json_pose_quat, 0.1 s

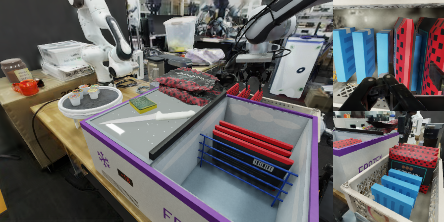R 572 -165 244, -16 -3 -99, 97 21 -16, 55. Camera 258 629 553, 68 -53 -50, -62 -78 -1
{"arm": {"position": [0.572, -0.165, 0.244], "rotation": [0.051, -0.626, -0.776, 0.060], "gripper": 0.055}}

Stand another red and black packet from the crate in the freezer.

{"arm": {"position": [0.572, -0.190, 0.212], "rotation": [0.051, -0.626, -0.776, 0.061]}}
